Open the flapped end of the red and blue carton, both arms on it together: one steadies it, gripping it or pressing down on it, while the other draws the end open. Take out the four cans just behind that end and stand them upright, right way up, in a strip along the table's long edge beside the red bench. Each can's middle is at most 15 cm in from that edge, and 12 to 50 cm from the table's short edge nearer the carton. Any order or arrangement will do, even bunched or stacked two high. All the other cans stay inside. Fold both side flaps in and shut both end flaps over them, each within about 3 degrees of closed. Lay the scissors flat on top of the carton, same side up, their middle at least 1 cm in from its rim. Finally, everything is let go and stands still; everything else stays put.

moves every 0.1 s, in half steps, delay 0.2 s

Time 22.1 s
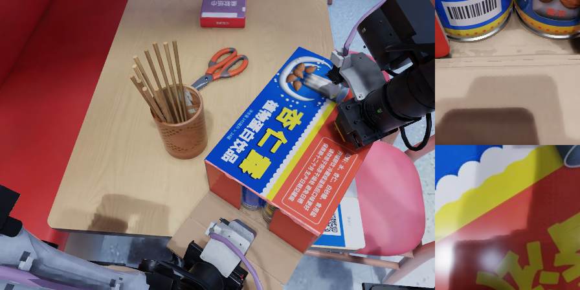C559 R550609322485594532592501540000 L503641283546559566581501442000

R500504500 L500512500
R500504500 L499510498
R500504500 L499506498
R500504500 L499504498
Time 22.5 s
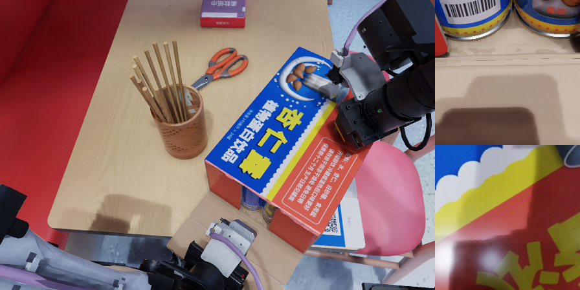C559 R550609322485594532592501540000 L504642284546559566581501442000

R500504500 L499504498
R500504500
R500504500
R500504500
R500504500
R500504500
R500504500 L498480504502492496514
R500504500 L496458509505484490513
R500504500 L492442519510474489524
R500504500 L492426526514468485514
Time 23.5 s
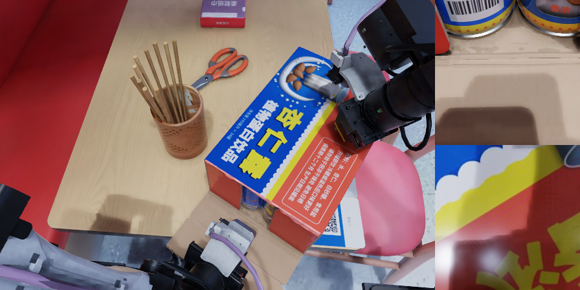C559 R550609322485594532592501540000 L503642284545559567583501444008

R500504500 L488420535523462484521
R500504500 L479422543528458488514
R500504500 L476428549532458490521
R500504500 L476434554534460494514
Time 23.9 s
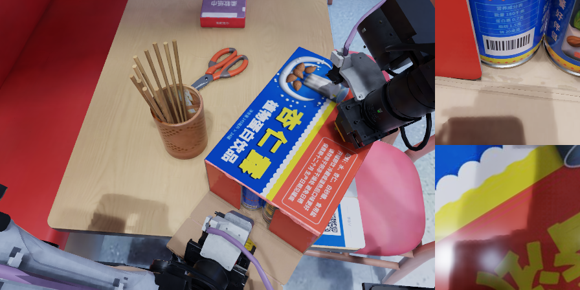C559 R550609322485594532592501540000 L503636287537555575590499456036

R500504500 L479446559531464498507
R500504500 L484452563531468500500
R500504500 L498458562523478500500
R500504500 L511464557521488499500
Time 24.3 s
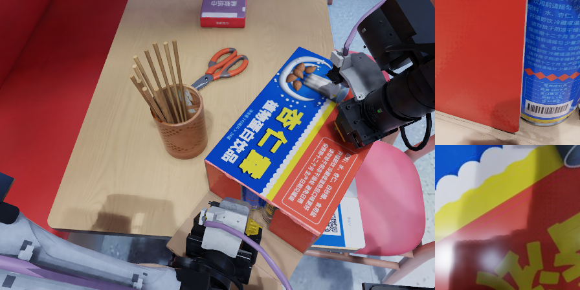C559 R550609322485594532592501540000 L502630292526547584596499471053

R500504500 L508468540515496498500
R500504500 L504470526513500499500
R500504500 L492472521512500497500
R500504500 L482470527511498496500
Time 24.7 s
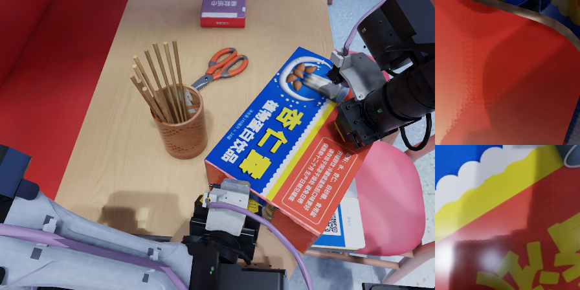C559 R550609322485594532592501540000 L501628300518543589598502480053

R500504500 L474468534511496496500
R500504500 L472466535510496494500
R500504500 L474464523512496493500
R500504500 L469464514514494496500
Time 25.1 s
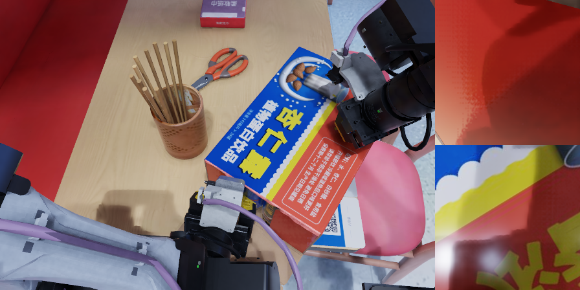C559 R550609322485594532592501540000 L499629302519543588597502478053

R500504500 L459464506514492501500
R500504500 L452464498514492501500
R500504500 L443464490509492504500
R500504500 L439468483505494504500
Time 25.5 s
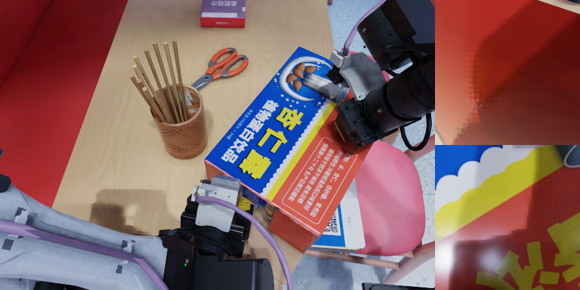C559 R550609322485594532592501540000 L498629301522545587597499476053

R500504500 L426470482495496508500
R500504500 L416476481485500509500
R500504500 L410480491477504509500
R500504500 L409488504476504510500
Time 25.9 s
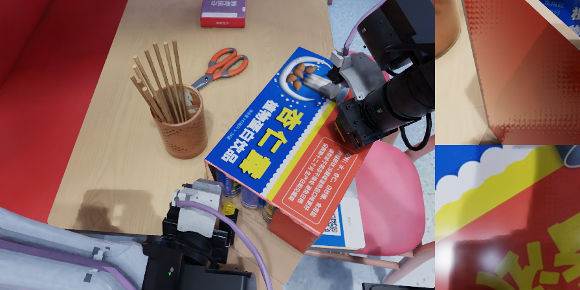C559 R550609322485594532592501540000 L490626298520548586597499478053

R500504500 L415496521475506513500
R500504500 L421500536475508517500
R500504500 L457508510484526512500
R500504500 L492518475491544505500
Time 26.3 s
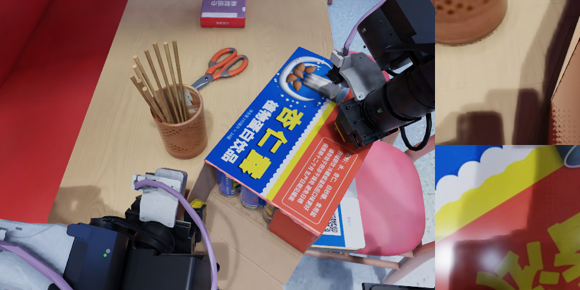C559 R550609322485594532592501540000 L477624299520559578598496478053

R500504500 L534526444498556497500
R500504500 L560522436502554487500
R500504500 L560506452504540484500
R500504500 L572496457505534478500
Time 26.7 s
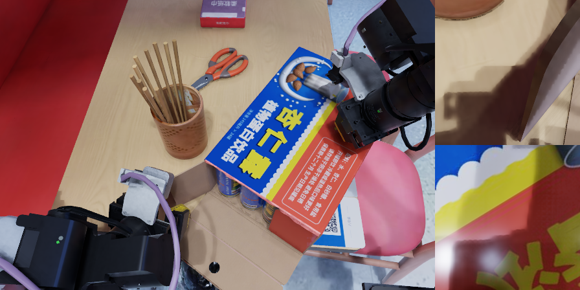C559 R550609322485594532592501540000 L473629297530565570593497462053

R500504500 L579490457506532475500
R500504500 L577488458506530475500
R500504500 L585480458510534473500
R500504500 L595472459513536471500
